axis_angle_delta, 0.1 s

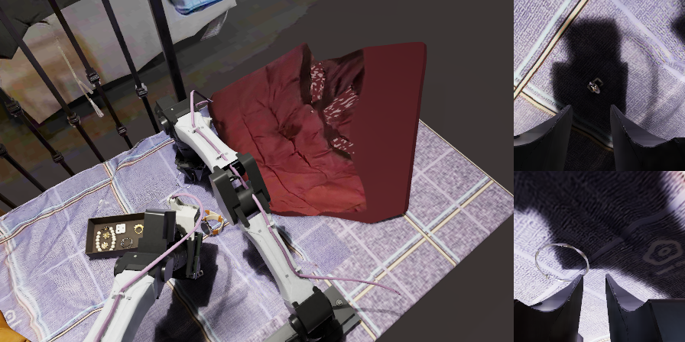R 499 -217 40, 7 -12 -99, -72 -69 3, 21. L 272 -67 90, 23 -44 -87, -75 -65 13, 36. Camera -37 -30 958, 41 -31 -86, -60 -80 0

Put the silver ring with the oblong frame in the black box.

right position: 0.7 0.2 1.5; rotation: 0.18 -0.94 0.30 3.2; gripper: 2.1
left position: -0.6 -0.6 -1.6; rotation: 0.11 0.45 -0.88 3.3; gripper: 3.7
